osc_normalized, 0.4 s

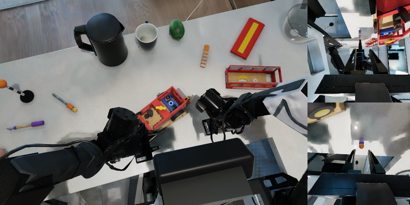R 235 -171 93, -1 0 -100, 8 -100 -1, 34. L 223 32 184, 5 -68 -73, 100 7 1, 35. Camera 169 52 816, 26 -5 -96, -18 -98 0

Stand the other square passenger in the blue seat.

[0.005, -0.004, -0.054, -0.009, -0.006, -0.002, 0.32, 0.003, 0.002, 0.001, -0.004, -0.005, 0.002, 0.29]
